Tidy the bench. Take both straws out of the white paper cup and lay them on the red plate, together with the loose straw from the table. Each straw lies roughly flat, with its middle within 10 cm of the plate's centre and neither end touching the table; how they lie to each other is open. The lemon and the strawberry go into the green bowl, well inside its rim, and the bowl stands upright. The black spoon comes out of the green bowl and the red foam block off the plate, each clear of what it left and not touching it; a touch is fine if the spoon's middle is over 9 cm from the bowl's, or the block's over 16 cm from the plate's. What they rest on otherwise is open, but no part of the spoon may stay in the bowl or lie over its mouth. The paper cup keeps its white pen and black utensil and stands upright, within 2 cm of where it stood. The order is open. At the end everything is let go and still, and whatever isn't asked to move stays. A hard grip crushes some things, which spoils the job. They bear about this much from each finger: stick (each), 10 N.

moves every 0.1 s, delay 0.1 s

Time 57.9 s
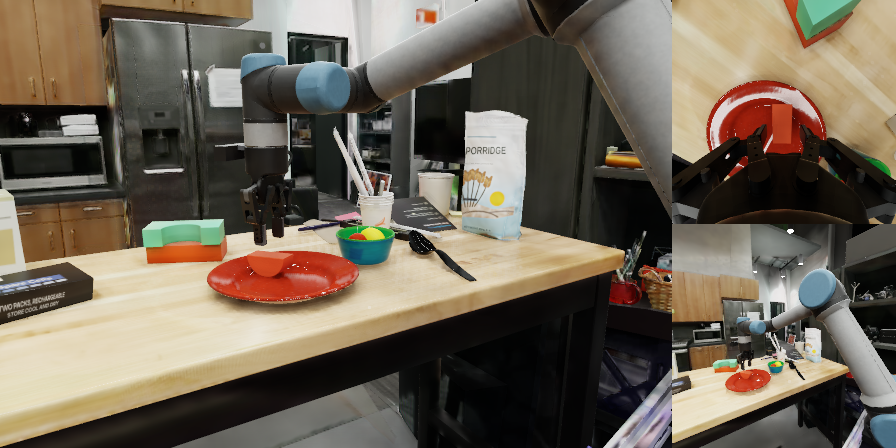C513 R468556461500600500542500591051

R500504498
R500503499
hold
hold
hold
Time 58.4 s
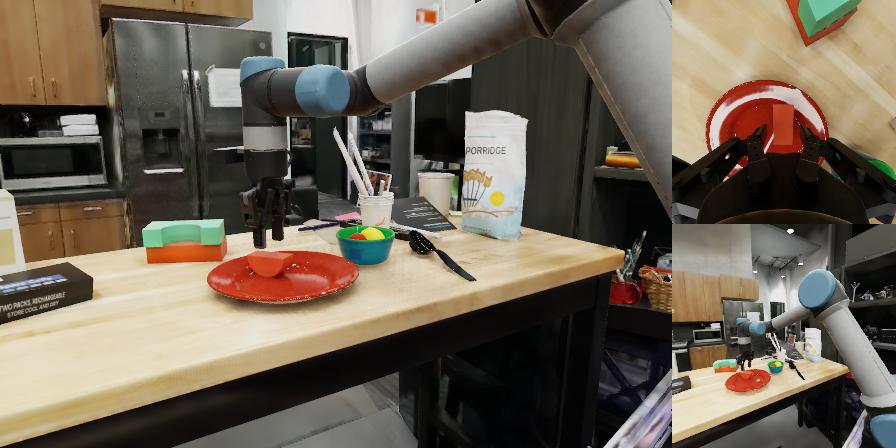C513 R468557460500600500542500591051

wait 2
R500505500500501500508
R500511500500502500508
R500516500500503500508
R500519500500503500508
R500520500500504500500
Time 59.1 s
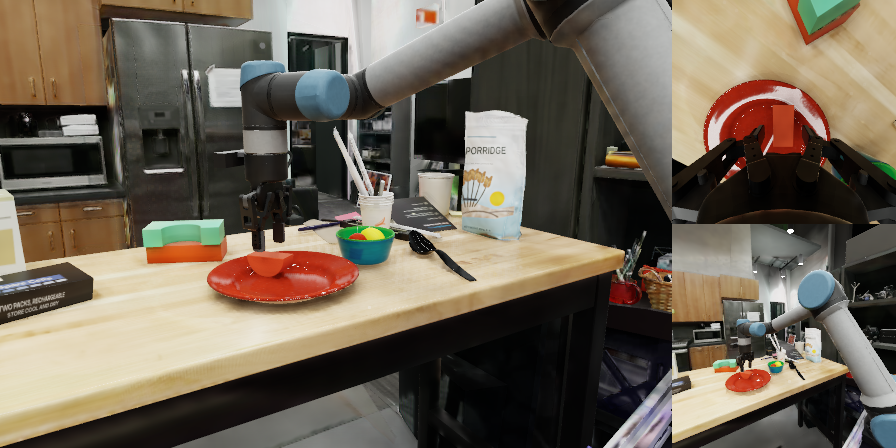C513 R468559460500600500543500590058

R500519500500503500500
R500516500500503500500
R500511500
R500507500
R500504500
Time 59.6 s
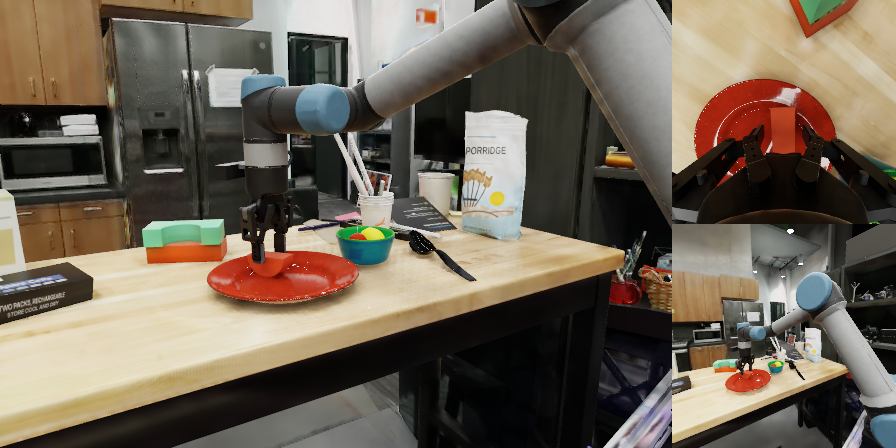C513 R468564460500600500545500589059

R500502500
R500501500500500500460
R500500500500500500460
R500500500500500500460
hold
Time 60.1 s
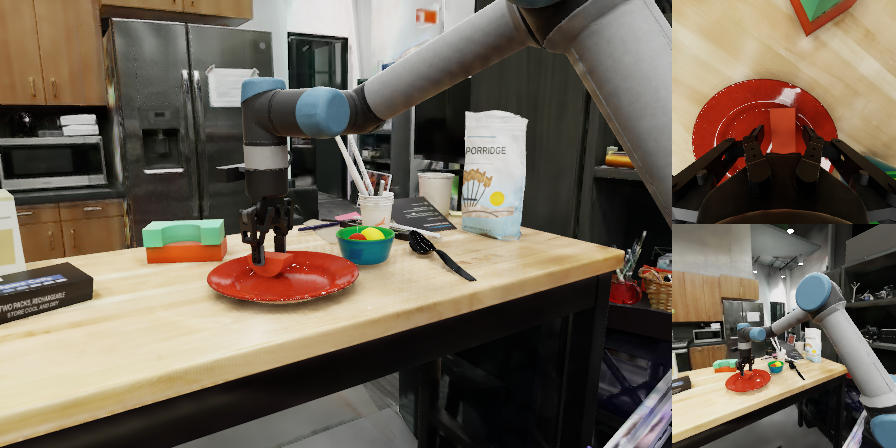C513 R468565460500600500546500589052

R500500500500500500460
R500500500500500500467
R500500500500500500469
R500500500500500500469
R500500500500500500469
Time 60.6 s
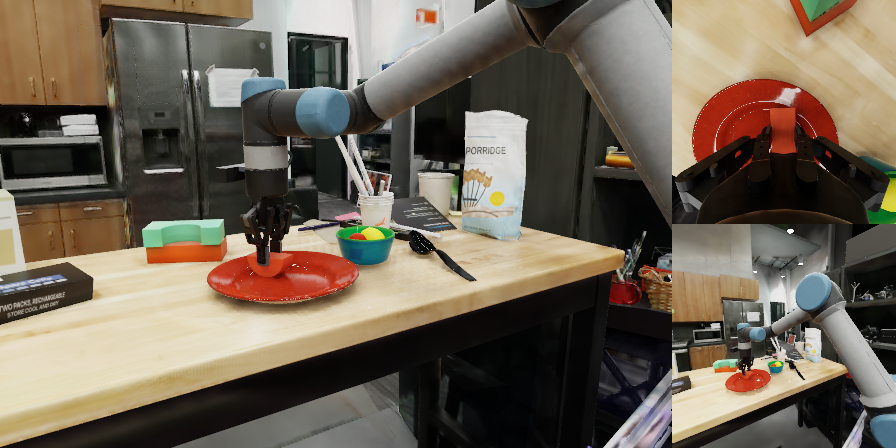C513 R468565460500600500546500589031

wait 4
R500494500
R500488500
R500482500
R500476500
R500473500
R500473500
R499478500
